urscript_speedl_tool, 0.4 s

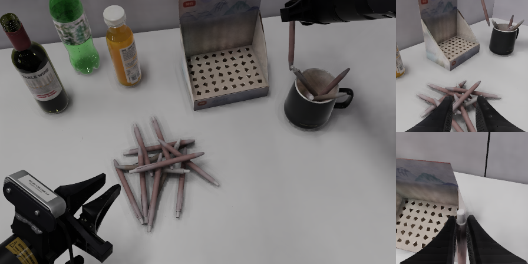R 167 487 528, -40 67 63, 89 12 44, 9. L -132 530 213, 56 31 76, 81 0 -59, 21. Camera 697, 0 87 50, 100 0 0

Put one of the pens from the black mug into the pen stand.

speedl(in_tool([-0.041, -0.097, 0.106, -0.46, 0.75, 0.05]), a=5) # right
rq_move(255) # right
speedl(in_tool([0.000, 0.000, 0.000, 0.00, 0.00, 0.00]), a=5) # left
rq_move(201) # left
